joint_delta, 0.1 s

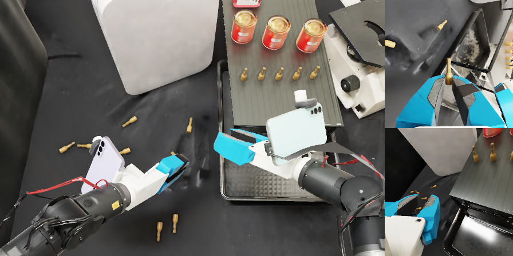R joints -5 63 -45 59 51 88, 321 -102 208, 59 59 -55, 39 -80 -45, 26. L joints -40 65 -43 -5 25 50, 277 -8 147, 52 -53 -66, 49 -45 75, 11. Camera 47 -20 886, 40 -1 -92, 1 -100 2

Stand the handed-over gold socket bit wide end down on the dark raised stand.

R479489540553549463501 L463492498601490745489
